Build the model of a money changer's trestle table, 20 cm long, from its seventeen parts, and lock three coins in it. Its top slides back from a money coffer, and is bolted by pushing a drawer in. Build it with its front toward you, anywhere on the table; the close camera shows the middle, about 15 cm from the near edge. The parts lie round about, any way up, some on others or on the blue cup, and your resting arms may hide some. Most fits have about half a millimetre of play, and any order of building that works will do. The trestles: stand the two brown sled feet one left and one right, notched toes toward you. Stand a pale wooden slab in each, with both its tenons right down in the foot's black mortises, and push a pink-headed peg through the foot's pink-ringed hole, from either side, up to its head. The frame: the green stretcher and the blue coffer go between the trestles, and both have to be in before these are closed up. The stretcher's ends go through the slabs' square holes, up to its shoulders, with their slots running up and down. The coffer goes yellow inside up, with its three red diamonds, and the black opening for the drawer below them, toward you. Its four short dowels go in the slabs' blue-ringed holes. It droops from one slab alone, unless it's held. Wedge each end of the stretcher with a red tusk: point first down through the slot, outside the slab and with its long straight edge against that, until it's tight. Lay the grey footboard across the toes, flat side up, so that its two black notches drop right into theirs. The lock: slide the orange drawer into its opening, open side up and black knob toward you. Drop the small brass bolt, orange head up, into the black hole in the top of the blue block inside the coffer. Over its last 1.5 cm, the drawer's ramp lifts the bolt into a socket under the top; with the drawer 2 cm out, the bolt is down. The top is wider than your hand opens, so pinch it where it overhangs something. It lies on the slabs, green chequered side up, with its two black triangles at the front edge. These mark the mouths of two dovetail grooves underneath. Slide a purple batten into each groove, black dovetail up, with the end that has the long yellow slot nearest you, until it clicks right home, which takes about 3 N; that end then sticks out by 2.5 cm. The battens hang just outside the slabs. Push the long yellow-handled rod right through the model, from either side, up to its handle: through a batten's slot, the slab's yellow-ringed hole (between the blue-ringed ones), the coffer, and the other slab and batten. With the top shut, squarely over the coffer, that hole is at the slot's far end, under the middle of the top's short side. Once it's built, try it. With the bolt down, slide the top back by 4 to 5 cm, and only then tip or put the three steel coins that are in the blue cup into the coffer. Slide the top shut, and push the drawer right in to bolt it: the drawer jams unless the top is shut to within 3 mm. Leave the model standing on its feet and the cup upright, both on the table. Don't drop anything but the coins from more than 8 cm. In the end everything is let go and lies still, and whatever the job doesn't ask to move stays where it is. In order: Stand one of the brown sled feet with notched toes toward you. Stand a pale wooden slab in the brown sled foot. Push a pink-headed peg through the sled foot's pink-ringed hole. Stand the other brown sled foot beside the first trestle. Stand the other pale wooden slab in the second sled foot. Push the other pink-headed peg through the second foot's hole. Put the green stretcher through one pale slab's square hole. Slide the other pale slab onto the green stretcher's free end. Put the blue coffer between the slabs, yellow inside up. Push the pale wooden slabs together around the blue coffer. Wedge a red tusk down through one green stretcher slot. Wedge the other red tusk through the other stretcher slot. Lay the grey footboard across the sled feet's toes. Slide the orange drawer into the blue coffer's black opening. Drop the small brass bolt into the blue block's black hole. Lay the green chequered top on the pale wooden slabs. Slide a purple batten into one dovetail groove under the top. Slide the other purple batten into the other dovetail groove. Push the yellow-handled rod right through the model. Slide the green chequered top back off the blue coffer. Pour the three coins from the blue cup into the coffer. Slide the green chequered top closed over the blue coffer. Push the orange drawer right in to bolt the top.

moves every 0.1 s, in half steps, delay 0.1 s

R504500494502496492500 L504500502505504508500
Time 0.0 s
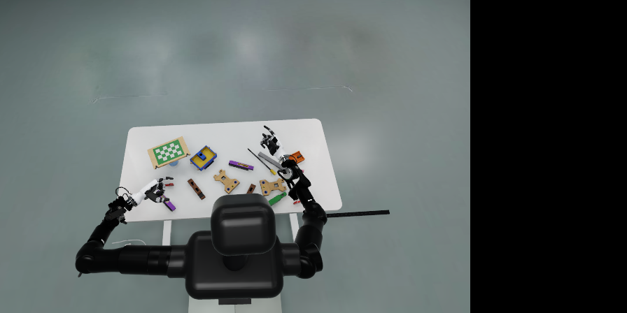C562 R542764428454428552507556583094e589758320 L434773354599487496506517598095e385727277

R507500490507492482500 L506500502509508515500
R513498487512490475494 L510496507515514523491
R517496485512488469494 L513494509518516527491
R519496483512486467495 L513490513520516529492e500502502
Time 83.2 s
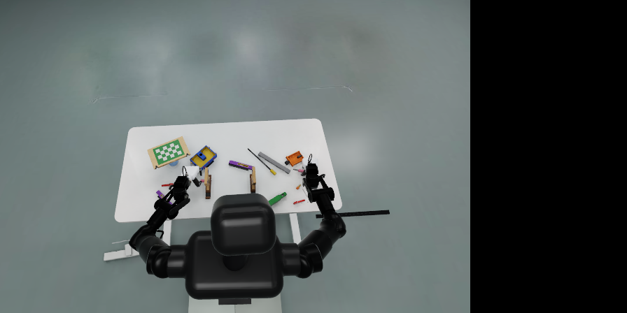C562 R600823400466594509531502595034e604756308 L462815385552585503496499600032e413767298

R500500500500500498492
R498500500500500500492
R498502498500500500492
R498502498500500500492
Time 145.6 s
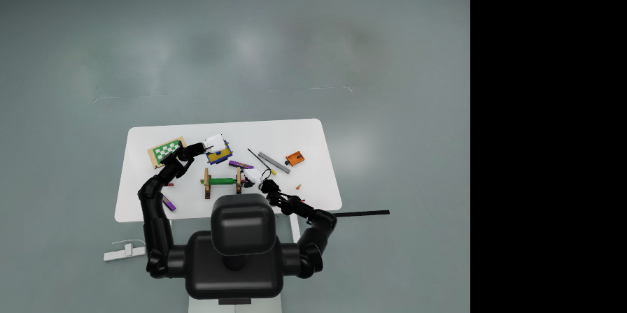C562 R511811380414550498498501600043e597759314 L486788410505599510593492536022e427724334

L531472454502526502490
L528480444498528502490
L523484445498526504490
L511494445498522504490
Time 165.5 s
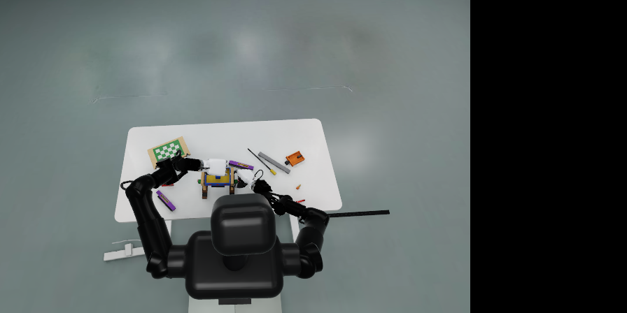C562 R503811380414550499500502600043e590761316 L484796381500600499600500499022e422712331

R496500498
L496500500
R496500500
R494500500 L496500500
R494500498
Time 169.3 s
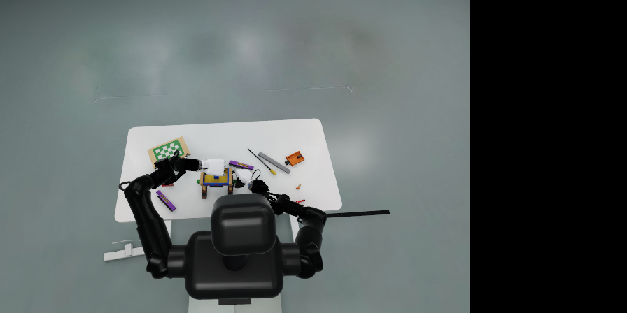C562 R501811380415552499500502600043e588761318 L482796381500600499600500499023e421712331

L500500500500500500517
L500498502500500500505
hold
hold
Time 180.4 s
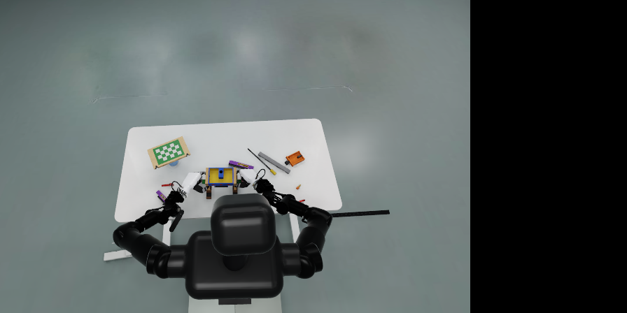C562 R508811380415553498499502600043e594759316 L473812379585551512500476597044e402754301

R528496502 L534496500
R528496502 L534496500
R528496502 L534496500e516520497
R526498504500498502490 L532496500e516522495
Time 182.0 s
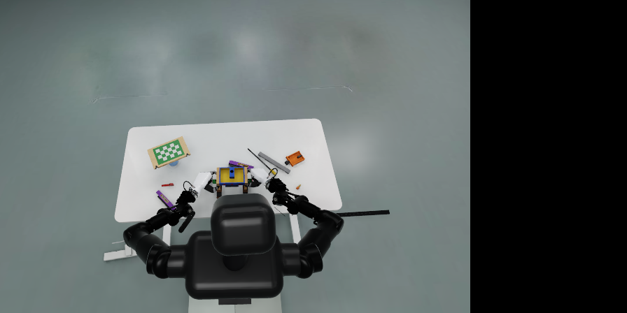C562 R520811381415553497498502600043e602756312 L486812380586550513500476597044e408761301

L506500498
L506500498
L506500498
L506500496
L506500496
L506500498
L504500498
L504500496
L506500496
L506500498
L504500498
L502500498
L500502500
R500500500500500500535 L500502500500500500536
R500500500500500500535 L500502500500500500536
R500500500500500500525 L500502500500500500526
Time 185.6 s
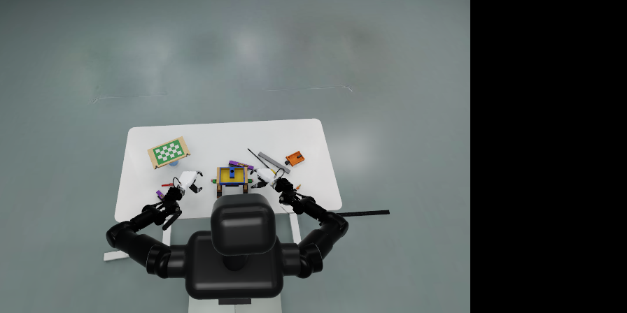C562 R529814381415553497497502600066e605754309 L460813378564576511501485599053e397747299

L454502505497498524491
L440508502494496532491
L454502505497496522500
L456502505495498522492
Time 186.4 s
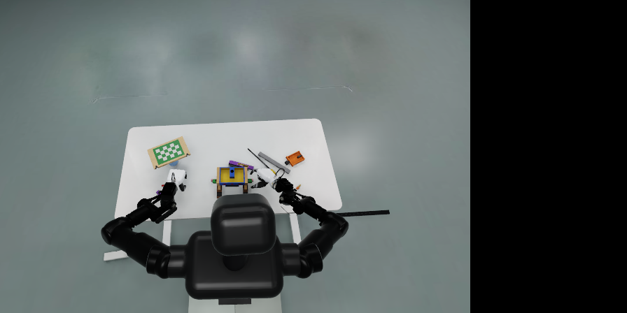C562 R529814381415553497497502600066e605754309 L440816380533594507500493600035e395742302

L454510499493496524500
L464502506497498518500
L462506504495498520500
L462506504495496520500
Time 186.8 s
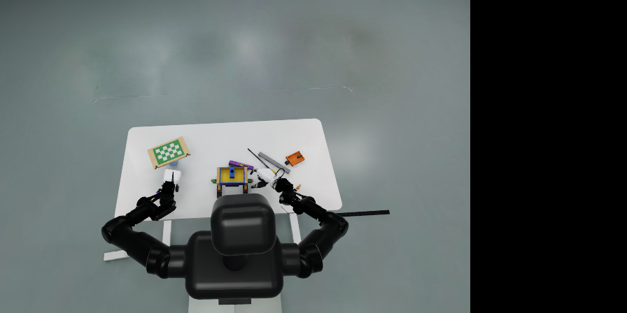C562 R529814381415553497497502600066e605754309 L430818379517599503498498600035e396741303

L474502504497498516500
L484500503499500510500e502512496
L486500503500500508500e502516492
L484510495496498506500
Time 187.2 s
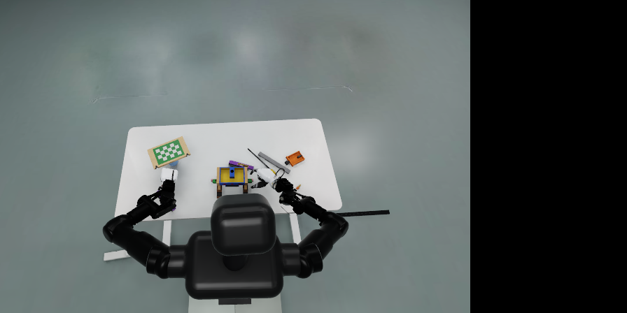C562 R529814381415553497497502600066e605754309 L425818380508600503497498600035e396742303

L486510495496498506500
L488502499498498506500
L488502501498500506500
L488502501498500506500
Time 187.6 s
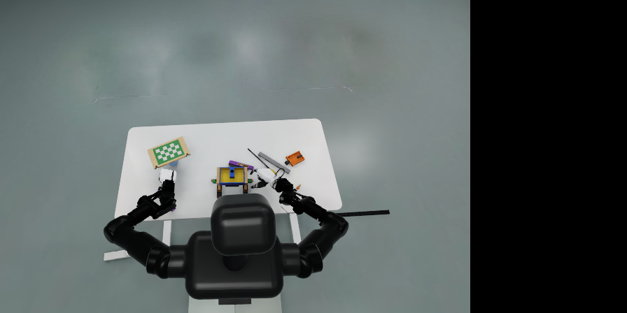C562 R529814381415553497497502600066e605754309 L422819380504600500496500600035e397743303

L488500501500500508500e504516494
L494500502e505520490
L498510492
L500508494
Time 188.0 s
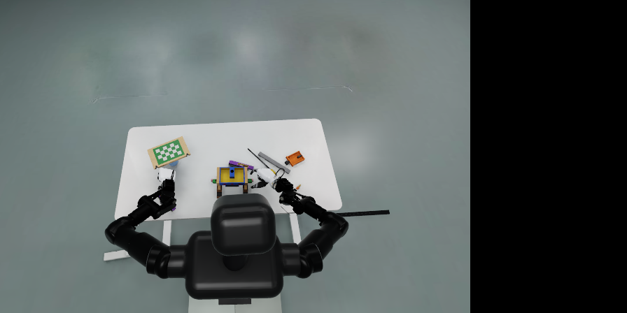C562 R529814381415553497497502600067e605754309 L421819380501600500496500600035e397745302

hold
hold
L500504502
L500508502498498500500
L500512500
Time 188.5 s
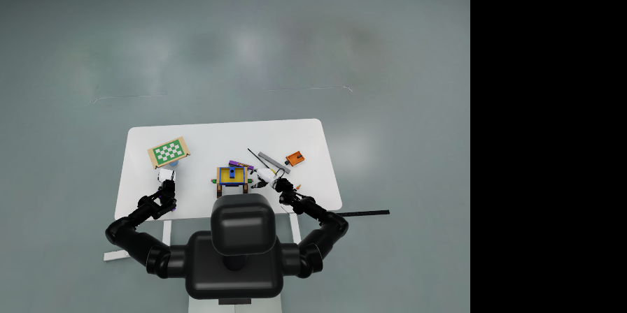C562 R529814381415553497497502600067e605754309 L421820380501600500496500600035e397746302

L500514500500498500500
L500512500e509524489
L502512498e509528487
L503522490496498500500
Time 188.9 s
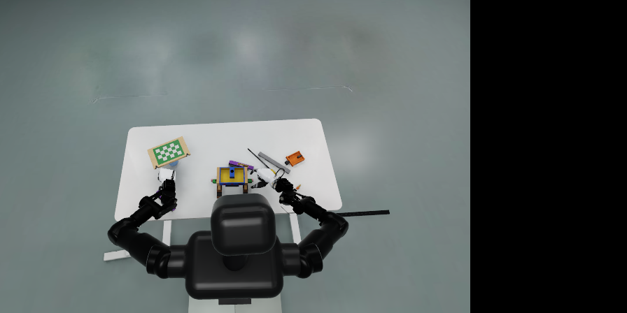C562 R529814381415553497497502600067e605754309 L421822381501600501495499600035e399749301

L502520492
L500508498
L500506500500498500500
L500508500e511526487
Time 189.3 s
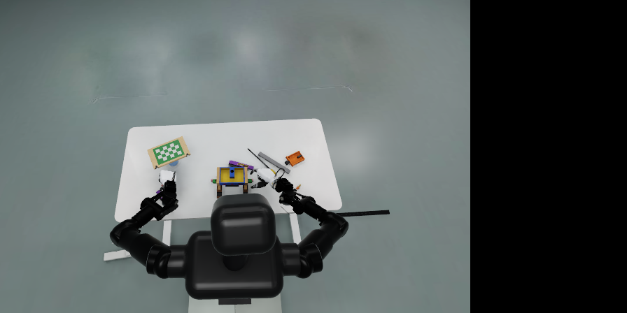C562 R529814381415553497497502600067e605754309 L421824380501600500494501600035e400751300

L502508500500498500467e509524487
L505516486496500498467
L502506494
L500504496
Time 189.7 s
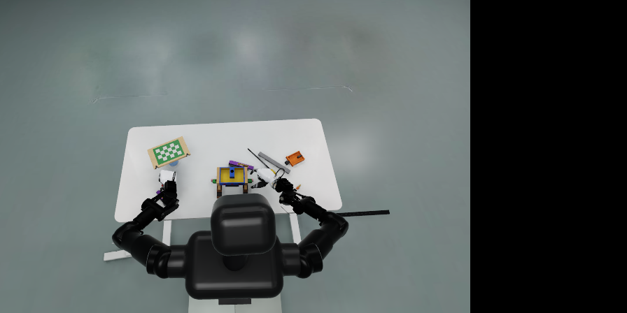C562 R529814381415553497497502600067e605754309 L421824380501600501493500600006e401754299

L500504496
L500504496
L500504496
L500504496
L500504496
L500504496
L500504496
L500504496
L500504496
L500504496
L500504496
L500504496
L500504496
L500504496
L500504496
L502490496
L502478496
L512466503501500488498
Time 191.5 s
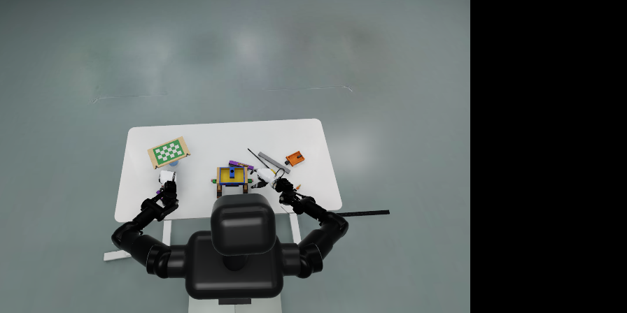C562 R529814381415553497497502600067e605754309 L421823379502600499493501600006e400753298

L522462507503500478498e491502481
L530466506504500472498e493508476
L539484492500500466498
L540482496500500462498
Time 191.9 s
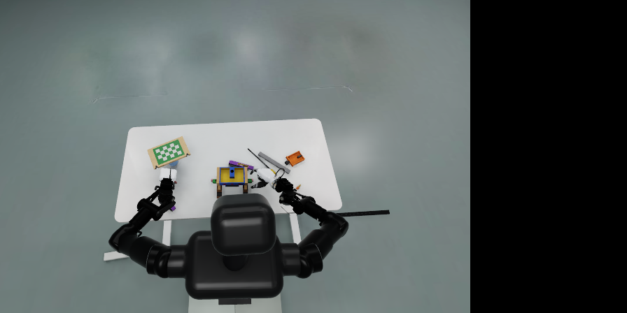C562 R529814381415553497497502600067e605754309 L429817380523597500494502600006e398753295

L536476502502500464498
L538476502502500464498
L540476502502502464498
L538478502502500464498
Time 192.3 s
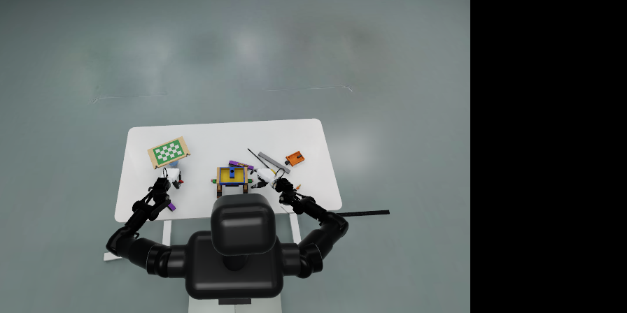C562 R529814381415553497497502600067e605754309 L438812380549587500495502600006e397753292

L536478502502500464498
L538480502502500464498
L538480502502500464498
L540480502502500462498
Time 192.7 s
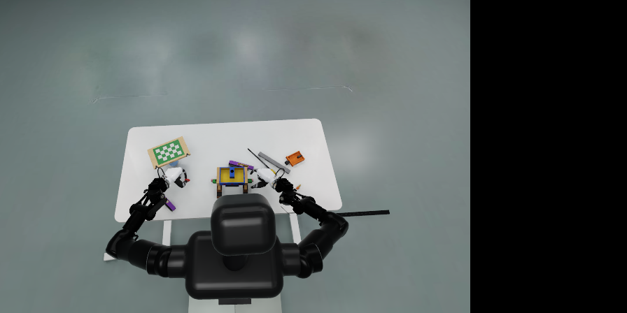C562 R529814381415553497497502600067e605754309 L447807380571571501496503600006e397754290

L540480502502498462498
L540480502500498464498
L542480503500500464498
L542480503502500462498
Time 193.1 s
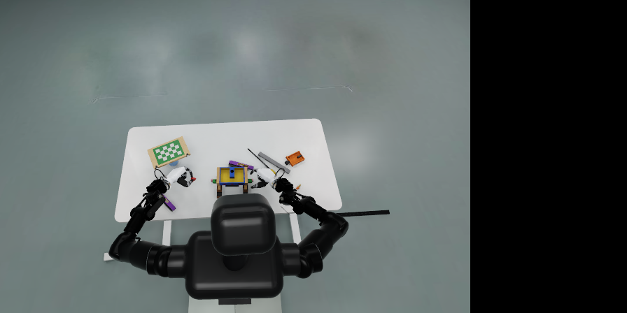C562 R529814381415553497497502600067e605754309 L456802380587549501497503600006e400758288

L542480503502500462498
L542482503502500462498
L542480505502500464498
L526488504501500478498
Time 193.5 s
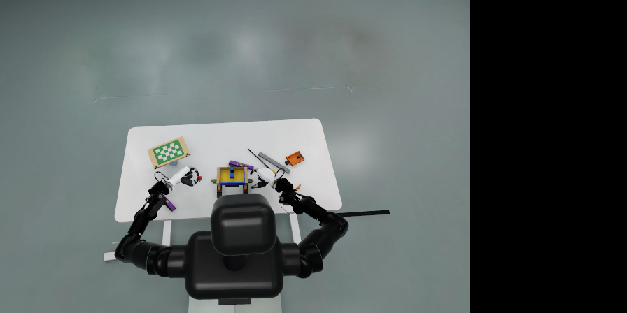C562 R529814381415553497497502600067e605754309 L464798380597524501498502600006e403762288

L522488503501500482498
L522488503501500480498
L522490501501500482498
L518490501501500486498
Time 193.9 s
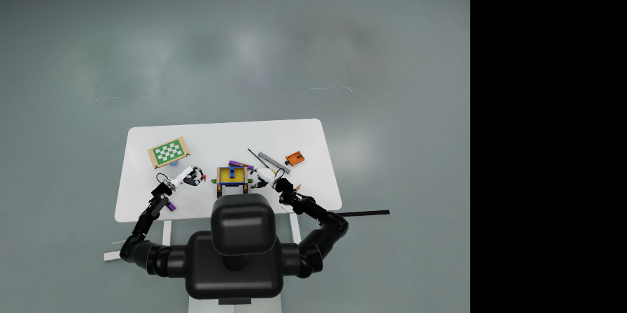C562 R529814381415553497497502600067e605754309 L468796380599511501499502600006e406765288

L512492503501500490498
L508494502500500492498
L508494502500500492498
L510492503501500490498
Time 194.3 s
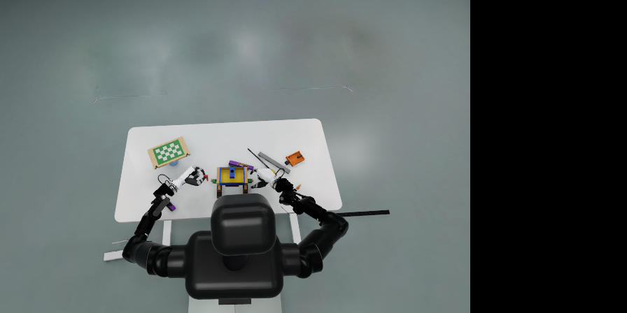C562 R529814381415553497497502600067e605754309 L470795380600504501499502600006e408767288

L512492503501500490498
L512492503500500492498
L506494502
L502496504
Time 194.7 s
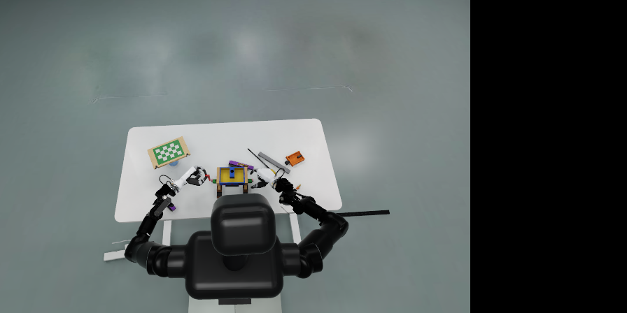C562 R529814381415553497497502600067e605754309 L472794380600499501499502600006e409768288

L500496504
L500496504
L500496504
L500496504
L502494502
L502494502
L500496502
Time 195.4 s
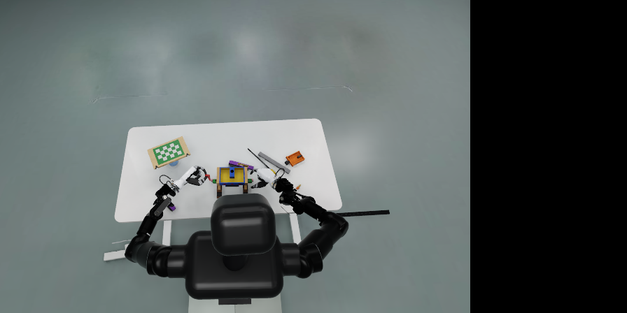C562 R529814381415553497497502600067e605754309 L472794380600499501499502600006e409768289

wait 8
L506502500
L512504501
L520504499
L524504499
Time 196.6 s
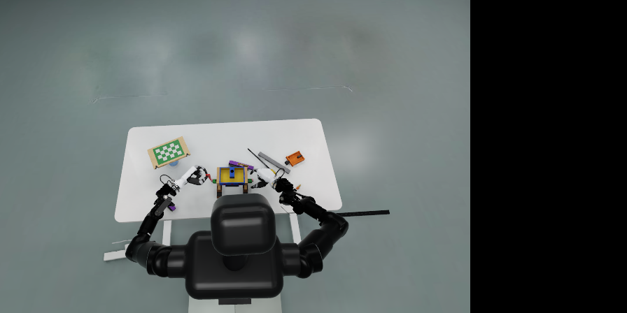C562 R529814381415553497497502600067e605754309 L474794381600499501499502600006e410768289

L520502499
L516502499
L516504499
L516504499
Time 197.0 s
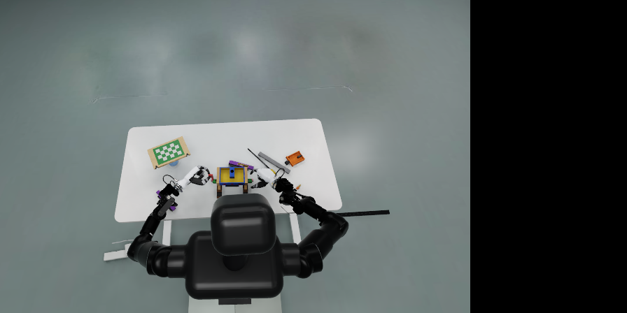C562 R529814381415553497497502600067e605754309 L477795381600499501499502600006e412769289

L514502499
L514502499
L514502499
L514502499502500500498
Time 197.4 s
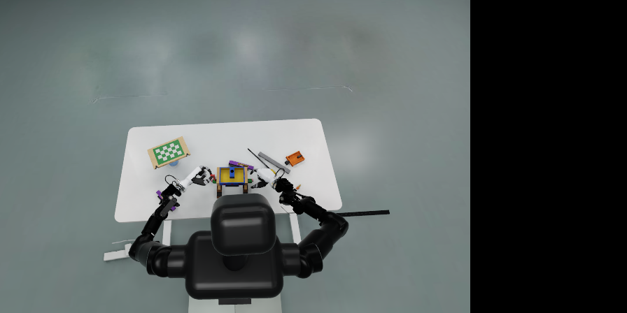C562 R529814381415553497497502600067e605754309 L479795381600499501499502600006e413770289

L508502498
L506500498
hold
hold
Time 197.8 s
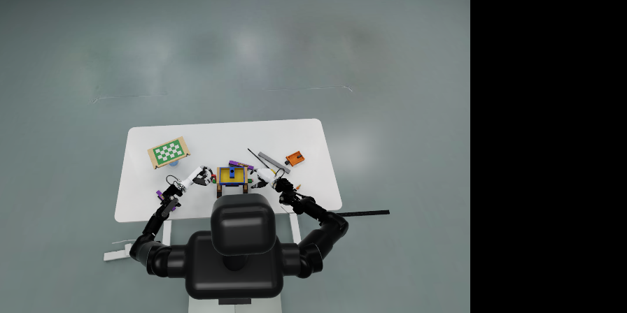C562 R529814381415553497497502600067e605754309 L480795381600499501499501600006e413770289

L502502496
L504502494
L502502496
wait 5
L500502498500500502498
L500504500
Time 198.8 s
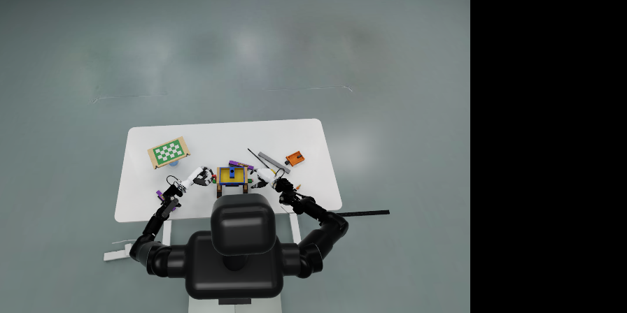C562 R529814381415553497497502600067e605754309 L480795380600499501499501600006e413770289

hold
L498504500
hold
L500502500
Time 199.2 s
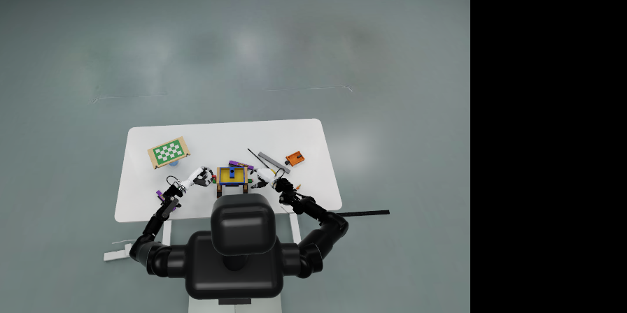C562 R529814381415553497497502600067e605754309 L480796380600500501499501600006e413770289

L500504500
L500506500
L500506502
L500506502
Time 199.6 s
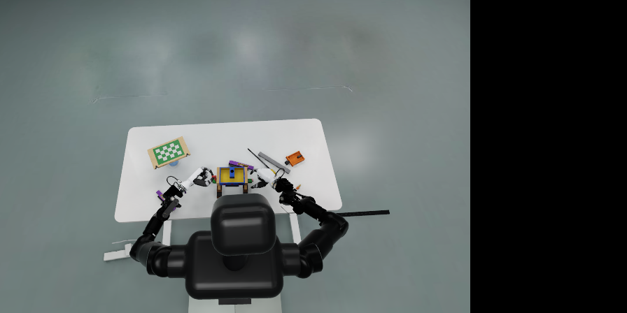C562 R529814381415553497497502600067e605754309 L480797380600499501499501600006e413771289

L500508500
L500510500
L500508498
L500506498
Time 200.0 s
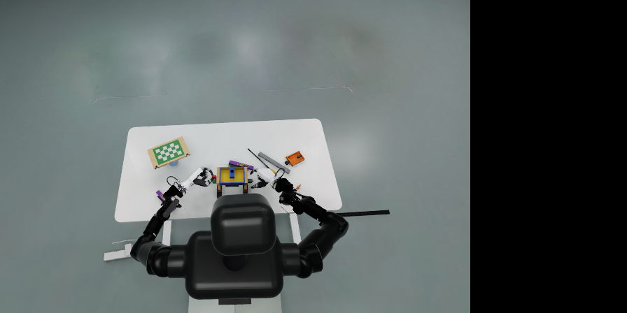C562 R529814381415553497497502600067e605754309 L480798380600500501499501600006e414771289

hold
hold
L502504500
L502508500
L502512500
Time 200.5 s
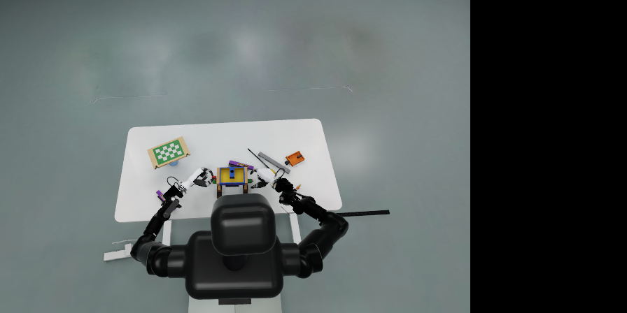C562 R529814381415553497497502600067e605754309 L480799380600500501499501600006e414771290

L502514500
L502514502
L502514502
L502514502
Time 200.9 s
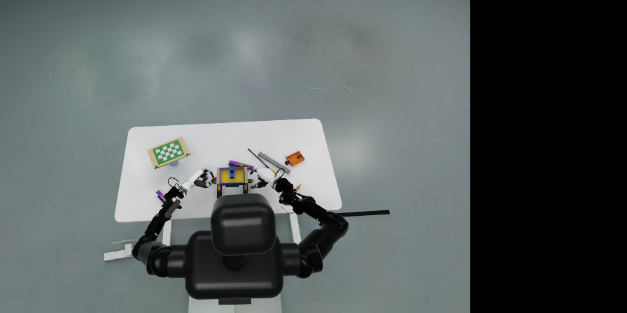C562 R529814381415553497497502600067e605754309 L481802380600500501499501600006e415772290

L502514502
L502508502
L500508502
L500510502
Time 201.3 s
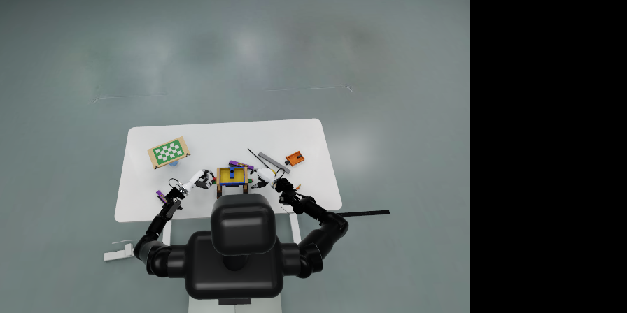C562 R529814381415553497497502600067e605754309 L481804380600500501499501600006e416772291

L500508502
L498510502
L498512500
L496514500
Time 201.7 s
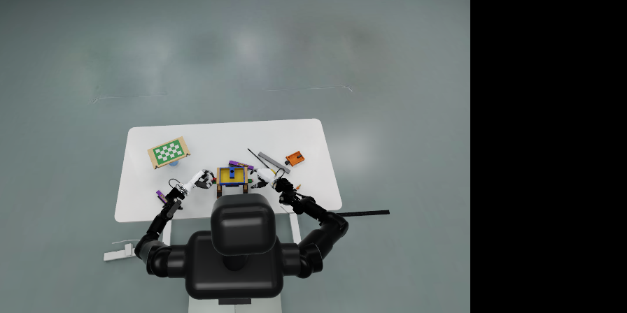C562 R529814381415553497497502600067e605754309 L481804380600499501499500600006e417772291

L496516500
L496516500
L496516498
L496516498
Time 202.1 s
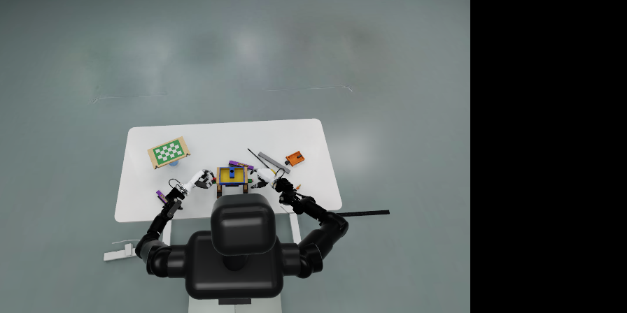C562 R529814381415553497497502600067e605754309 L481805380600498500499499600006e417772292

L496514498
L496514498
L496514498
L496516498
L496514498
L496514498
L496514498
L496514498
L496514498
L496514498
L498508498
L500502498
L498502498498500504527
L498504498498500502527
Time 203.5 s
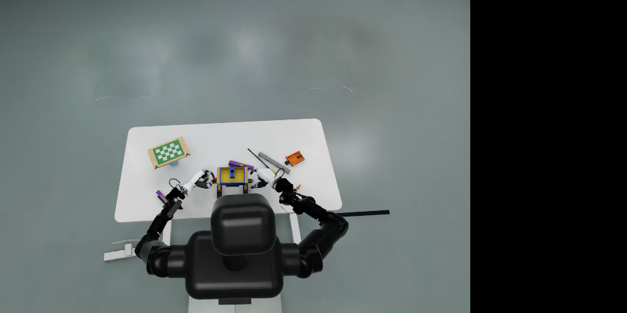C562 R529814381415553497497502600068e605754309 L481805380600500501499500600009e417772291

L498504500498500500517
L500500500500500500505
hold
hold
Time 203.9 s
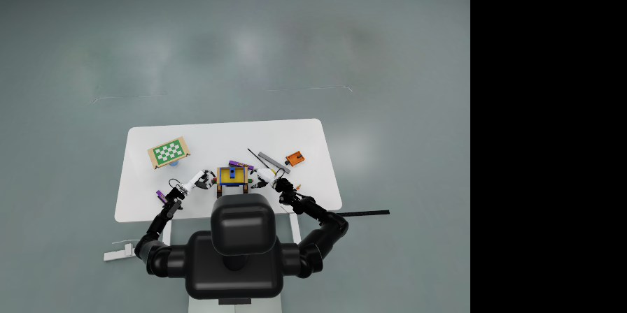C562 R529814381415553497497502600068e605754309 L481805380600500501499501600023e417772291

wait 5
L496496498
L492494496
L482484499
L474476500500502502500
L474484506503504514500
